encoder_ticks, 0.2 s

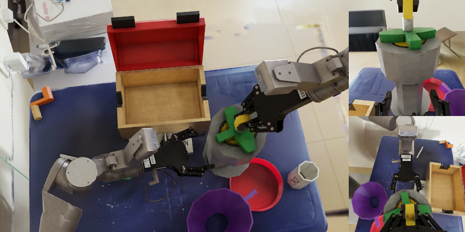R joints 116 63 -119 -97 59 10 66, 391 -147 295, -7 70 -71, 99 11 1, 14. L joints -15 22 34 -92 -17 8 -53, 384 -84 157, 9 -98 -17, -100 -9 0, 69. Camera 153 12 988, 36 -5 -93, -14 -99 0
3368,2764,693,942,2718,2159,2803,14,1879,2297,2432,1000,1853,2137,1440,69

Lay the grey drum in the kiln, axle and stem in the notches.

3368,2764,693,942,2718,2159,2803,0,1868,2268,2449,1016,1870,2142,1458,70
